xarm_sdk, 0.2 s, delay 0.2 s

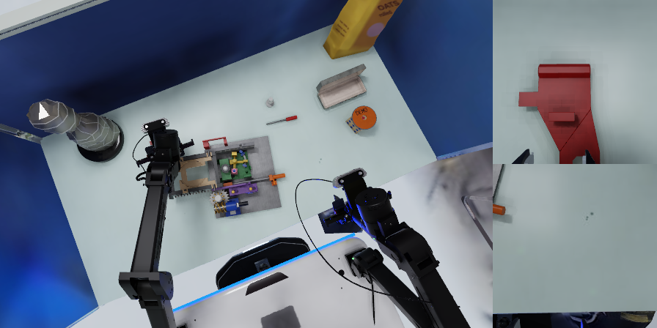R 222 -282 196, 48 -1 -88, -1 -100 0, 35. L 562 134 70, 55 13 -82, 1 -99 -15, 31. Camera 284 -35 968, 14 -6 -99, -37 -93 0
right.set_servo_cartesian([222.1, -282.4, 195.8, 180.0, -28.5, -0.5])
right.set_gripper_position(340)
left.set_servo_cartesian([561.6, 133.7, 69.9, -169.8, -33.1, -5.3])
left.set_gripper_position(302)

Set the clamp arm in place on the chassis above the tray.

right.set_servo_cartesian([222.3, -282.3, 196.0, 180.0, -28.5, -0.4])
right.set_gripper_position(344)
left.set_servo_cartesian([575.3, 137.8, 47.4, -169.9, -33.2, -5.1])
left.set_gripper_position(301)
